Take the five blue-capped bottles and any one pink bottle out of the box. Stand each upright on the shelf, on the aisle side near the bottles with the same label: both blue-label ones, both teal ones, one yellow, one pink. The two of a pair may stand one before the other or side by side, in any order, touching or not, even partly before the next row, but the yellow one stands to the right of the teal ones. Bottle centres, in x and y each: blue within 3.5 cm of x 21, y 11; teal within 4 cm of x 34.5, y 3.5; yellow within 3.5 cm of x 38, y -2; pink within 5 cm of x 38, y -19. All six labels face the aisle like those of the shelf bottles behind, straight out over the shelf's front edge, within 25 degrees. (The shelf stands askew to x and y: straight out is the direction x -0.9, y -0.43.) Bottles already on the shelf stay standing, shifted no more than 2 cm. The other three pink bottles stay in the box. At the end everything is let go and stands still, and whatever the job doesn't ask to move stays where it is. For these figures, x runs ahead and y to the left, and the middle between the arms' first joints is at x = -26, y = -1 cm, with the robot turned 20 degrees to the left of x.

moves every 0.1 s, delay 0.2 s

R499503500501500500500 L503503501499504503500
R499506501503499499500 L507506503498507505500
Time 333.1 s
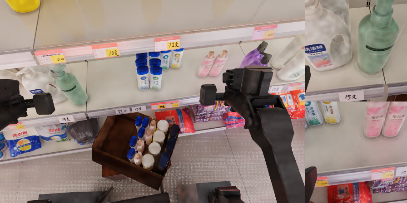C564 R561631326494568573600503506086 L406629315495564576600501505087

R498512502507498499500 L515512506495515511500
R497517502509498498500 L521515508493522516500
R495524503512496497500 L528522510492531522500
R493528504515495496500 L534526510491537525500
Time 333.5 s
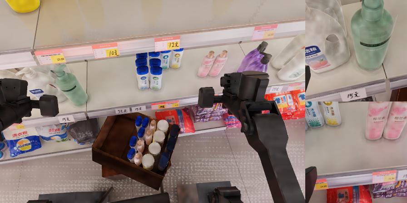C564 R560636327493562578600502508086 L411634316500569572598514486087

R494532504517495496500 L538530509491540527500
R493531504517495496500 L538529508491541527500
R494530503517495496500 L539531505492543525460
R493530503516495496500 L539530503493544524460
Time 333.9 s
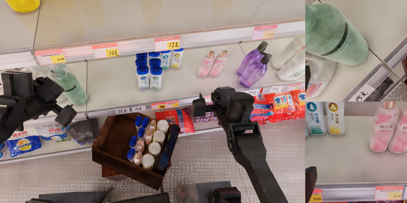C564 R558649329490545589599494514086 L425645320511580559567538436087

R494525503514496497500 L539531500494545523467
R495520502512497498500 L539531498494545522488
R497513502508498499500 L538532494495545520507
R498509501505498499500 L538532492495546519500
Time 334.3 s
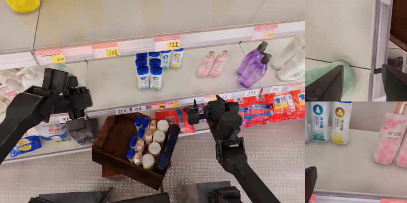C564 R556659330487527595598487518086 L440658320516590541502541409040

R499504501 L537532489495547518500
L537532487495548516500
L536532484495548514500
L535532483495549513500
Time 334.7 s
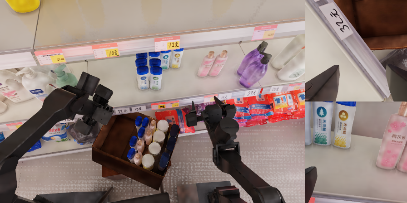C564 R555662330485523596597485519086 L452669317515596525444529422038

L533532480495549512500
L531533478495548511500
L528535478495544510500
L525537479495541508500
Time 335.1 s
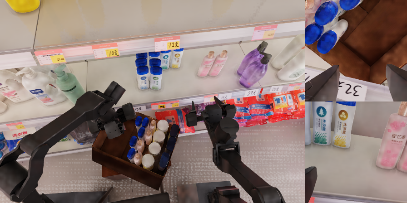C564 R555662330485523596597485519086 L468684309508599506402509483038

L519540484496533506500
L514543488497525504500
L508541493498514502500
L505536495499508501500
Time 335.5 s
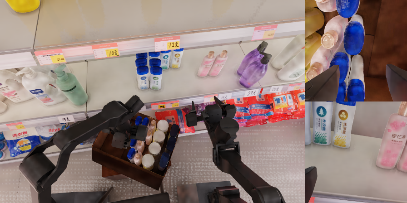C564 R555662330485523596597485519086 L476700302501600496404502529038

L502525499500503501500
L501516500
L500508501
L500503500
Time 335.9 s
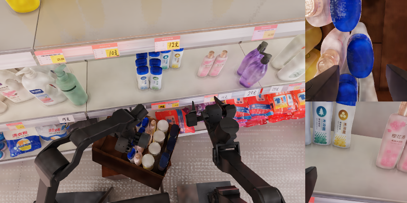C564 R555662330485523596597485519086 L477711301499600495407501536038

hold
hold
L500503498
L499506497
L499507497500499499500
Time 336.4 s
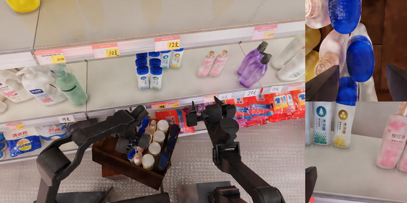C564 R555662330485523596597485519086 L477712301499600495407501536038

L499507497
L499507497500498500500
L499507496
L499508497
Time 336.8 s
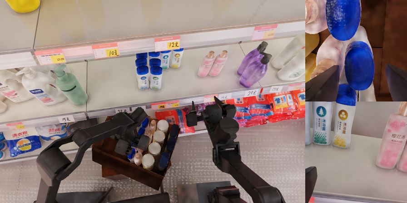C564 R555662330485523596597485519086 L477715299499600496406501535038

L500509500
L500510500
L500510501
L500510501
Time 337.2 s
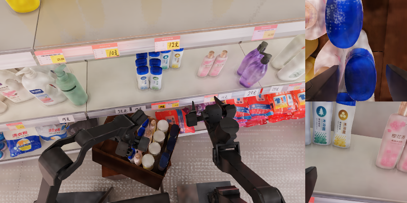C564 R555662330485523596597485519086 L477718298499600495406501534038

L500509501
L500510499
L501509500
L501506504
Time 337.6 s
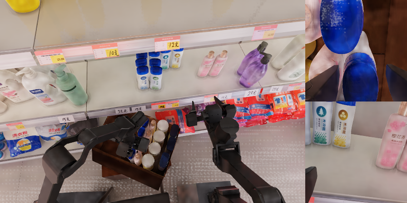C564 R555662330485523596597485519086 L477722298499600495406501534038

L501503508
L501500509
L501500508
L502500508
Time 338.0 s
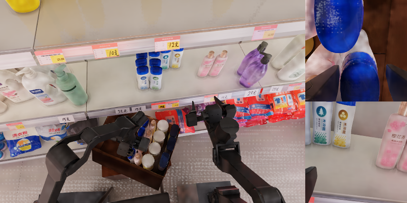C564 R555662330485523596597485519086 L477724300499600495406501533038

L501500508
L501503506
L502505506
L501504503
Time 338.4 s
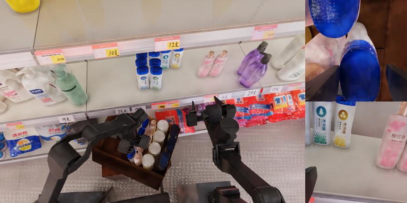C564 R555662330485523596597485519086 L477724303499600495406501533038

L500501502
L500500501500500499480
L500500501500500499480
L500500500500499500487
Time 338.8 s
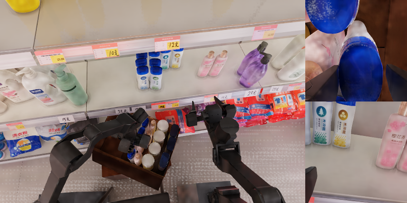C564 R555662330485523596597485519086 L477725304499600495406501534032

L500500500500500500489
L500500500500500500490
L501500500500500500490
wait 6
L500496500
L499491500
L499478501
L498467502
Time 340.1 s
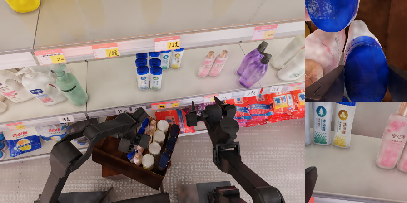C564 R555662330485523596597485519086 L477724304500600495406501533029

L498453502
L497443501
L498437501500496499490
L499438501499492499490
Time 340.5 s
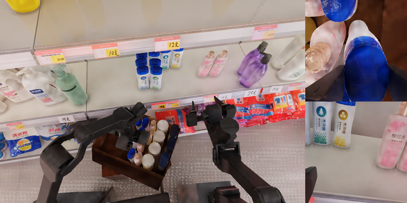C564 R555662330485523596597485519086 L477707305500600495406501533029

L501446501497484498490
L502453501496477497490
R495500497500498499500 L504463501494468496490
R489500494500497499500 L504470502493462495490
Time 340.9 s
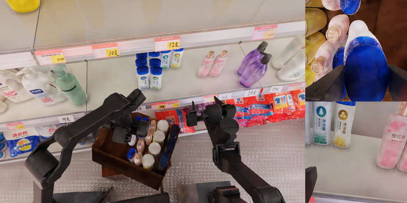C564 R555662330485523596597485519086 L477686305502600492401503514029

R476502487501492499500 L505477502492456495490
R466502482501488498500 L507481502491453495490
R454503476501484497500 L507482502491452494490
R445503472502481497500 L507482502491451494490
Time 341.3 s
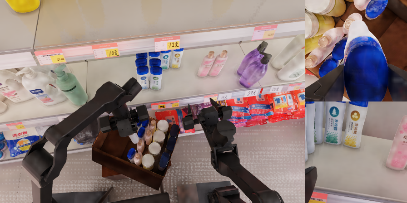C564 R547662326476522594594483528086 L478676306513598487411506455029

R440504468502480497500 L506482503491451494490
R440503468502479496500 L506482503491451494490
R441504469501479496500 L506482503491452494490
R441504469501480496500 L506482502491452494490
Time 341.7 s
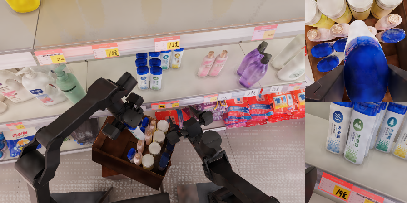C564 R523663314451522585582478553086 L480670306528596491460503409029

R449502473502483497495 L506482503491452494490
R458501478502486498495 L506483503491453494490
R473502486501491498500 L505485502493460495490
R482501491500494499500 L504488502494467496490
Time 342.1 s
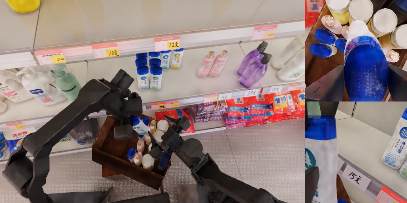C564 R503665303433523571565473571078 L483663306536593502526493404029

R493500496 L502492501496478497490
R497499499 L502494501498486498490
L502496500499494499490
L501497500
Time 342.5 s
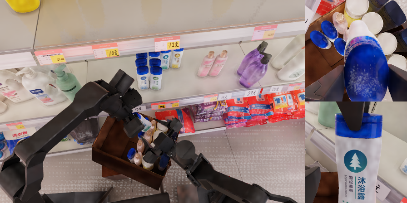C564 R498665301430524567561472574079 L485660306536593510557486419029

L500498500
hold
hold
hold
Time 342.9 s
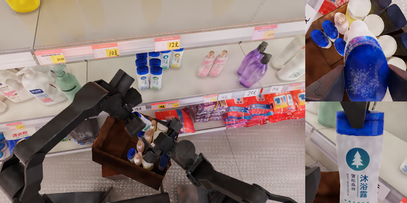C564 R498665301430524567561472574079 L485660306536593511559486420029

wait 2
R496502502
R492503505
R484506511500499501496
R479507515
R479506516500500501494
R481506516
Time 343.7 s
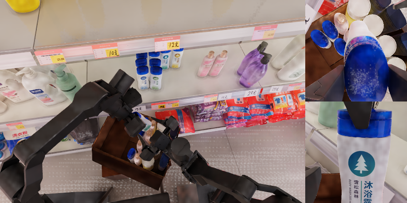C564 R493667305429524566561472575072 L485659306536593511559486420029

R486504512
R492502508
R497501503500500500469
R499501501500500500469
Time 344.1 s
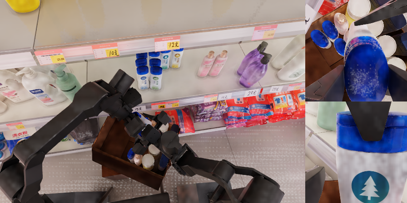C564 R487669309429524566560473575072 L485659306537592511559486420029

R500501501500500500482
R500500500500500500490
R500499501500500500490
R501500500500500500490
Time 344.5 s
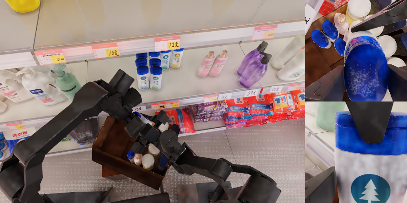C564 R487669310429524566560472575051 L485659307537592511559486420029

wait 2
L500500500500500500520
L500499500501500500520
L500500501501500500514
hold
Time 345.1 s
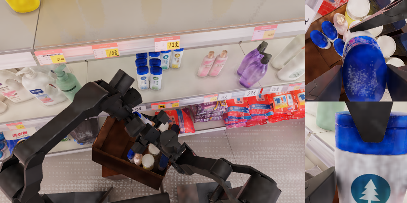C564 R487670310429524566560473575051 L486659306537592511558486420051

hold
hold
hold
R503499503 L497497499
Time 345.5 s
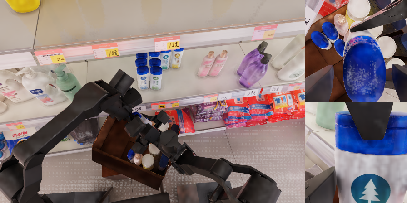C564 R487670310429524566560473575051 L485659306537592511558486420048

R506498506 L495495497
R515496515500501501490 L488493492501504501500
R521495522500502502490 L482494489501508501500
R531494533499505504490 L479499486503518502500
R536493540499506506490 L479503485504525503500
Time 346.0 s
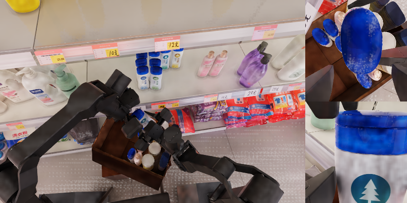C564 R492669315430523567562474574051 L481657304537593510554488417048

R541493546500508508490 L485513488506534504490
R541494549500509509490 L491520491507540505490
R541493551500510510490 L501523497508545506500
R542493551499510511490 L507524502509547506500
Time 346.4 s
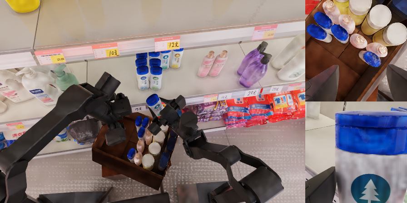C564 R508666333436517575572481567051 L474661299535594500513496401036

R542494552499510510490 L511524506509548505500
R540495552499510510490 L511524507509548506500
R532496550499509509490 L512524507508548506500
R525496549500507508490 L512524507508548506500
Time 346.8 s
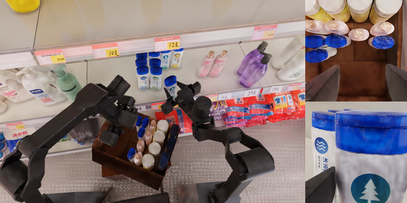C564 R524664354446509583583493555051 L477671302525596490449505414037

R512499546500505505490 L512524507509548506500
R503501544499504504490 L511524508509548506500
R494503538499502502490 L511525508508546506500
R490504535 L510528508508543505500
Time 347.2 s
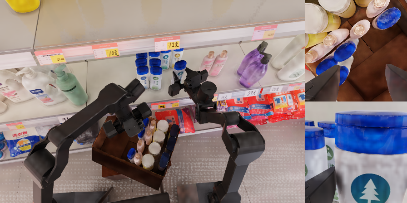C564 R530663373452505587588501548051 L482680305510599489406505466037

R488503526 L508532508507535504500
R489503520 L507536508506530504500
R494502512 L505542508503520503500
R497501508 L502545507502514502500
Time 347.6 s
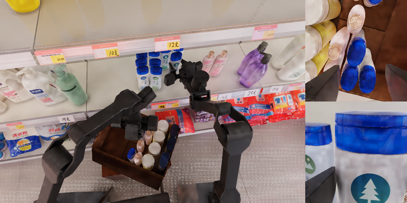C564 R527665383452506588588502548051 L486691308501600494401502514037

R499501503 L500541506501507501500
L500536505501503500500
L499525504
L499517503
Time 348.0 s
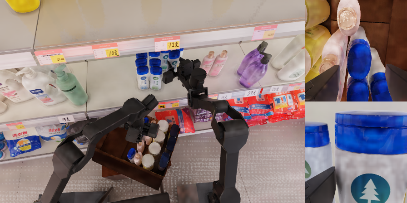C564 R525666386452506588588502548051 L487709310498600496405499531037

L499507502
L499503501
hold
hold
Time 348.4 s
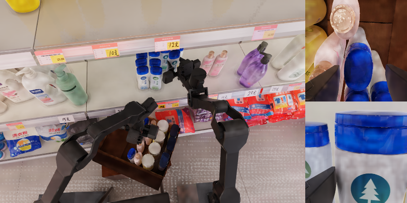C564 R525666386453506588588502547051 L486714311498600496405499531037

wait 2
R500501500
R501504500
R500506500
R500505500
R500504500
R500504500
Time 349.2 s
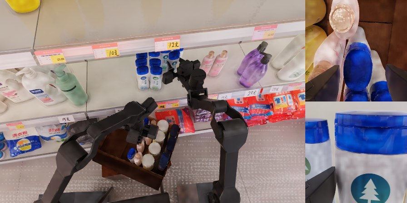C564 R525667386453506588588502547051 L486714311498600496405499531037

R500504500
R500505500
R500505500
R500504500
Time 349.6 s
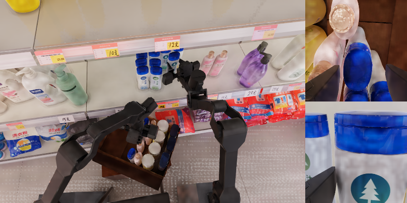C564 R525668386453506588588502547051 L486714311498600496405499531037

R500504500
R500503501
R499505501
R500506500
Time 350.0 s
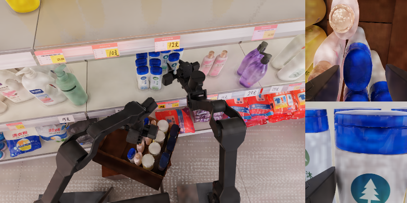C564 R525670386453505588588502547051 L486714311498600496405499531037

R501505500
R500507500
R500508500
R500500500500500500490
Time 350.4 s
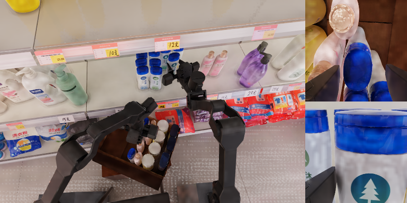C564 R525670386453504588588502547051 L486714311498600496405499531037

R500500500
R499503500
R501503500
R499502500
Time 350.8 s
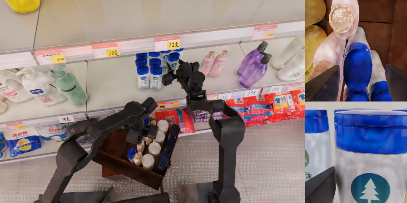C564 R525670386453504588588501547051 L486714311498600496405499531037

R499503500500500500515 L501503499501501500500
R500503500500500500515 L501506499503502499500
R500502500499500500511 L501508499504502499500
L501507498504502499500
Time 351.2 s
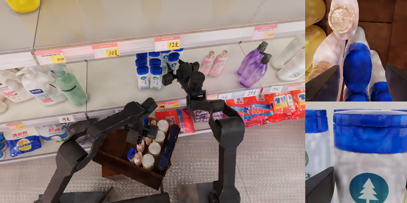C564 R525670386453504588588501547068 L486715311498600498405499532037

R502501496 L501508499
R504500493 L500509500
R503499495 L500505501
R503498495 L499506500
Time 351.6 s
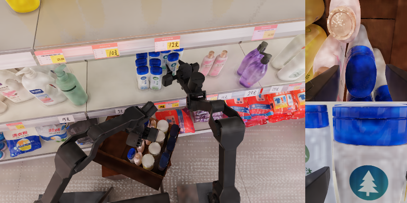C564 R526671385453505588588502547063 L487718311500600502406499534037

R503498492 L500508499
R502499494 L500506500
R503499495 L499507500
R504499493 L500508500
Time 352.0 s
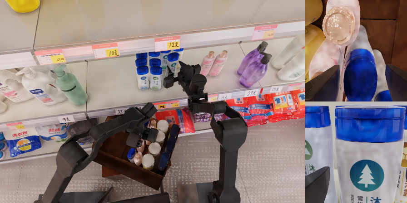C564 R527670383453505588588502547063 L487720311499600502406499534037

R503500494 L500507499
R503499494 L500506500
R504499493 L500508500
R503499495 L500506500
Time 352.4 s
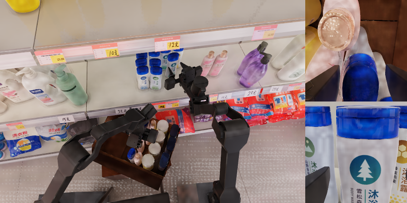C564 R528670380453505588588502547063 L487723311500600502406499534037

R502499495 L501502503
R503499493 L502500508
R503499495 L502499506
R503499494 L501500505
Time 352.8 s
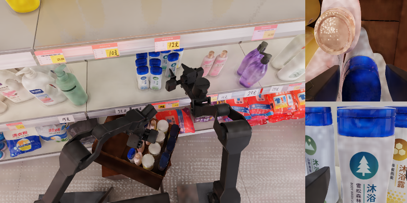C564 R529670378453505588588502547063 L487724312500600502406499534037

R503499492 L502500506
R502500494 L501500505
R503499495 L501500505
R504498493 L502500506
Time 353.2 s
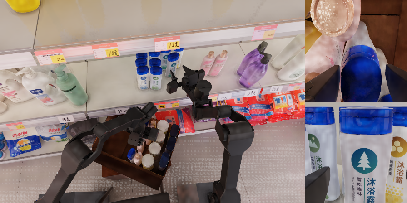C564 R531670375453505588588502547063 L488724314500600502406499534037

R503499495 L502500504
R502499495 L501503503
R504499493 L501506503
R502499494 L501504503
